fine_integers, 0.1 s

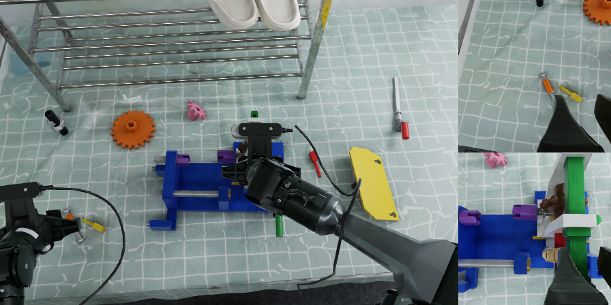R 293 -69 190, 49 -3 -87, -6 -100 0, 32. L 206 333 203, 56 17 -81, 13 -99 -11, 33. Camera -8 -1 899, 43 -1 -90, -5 -100 -1
29265,-6903,18952,30226,-870,7856,3230,20590,33279,20307,-28566,-1404,-8964,3279

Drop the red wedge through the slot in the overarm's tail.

29431,-9527,22264,30348,19,7189,2764,20589,33301,20334,-28578,-1394,-8956,3318
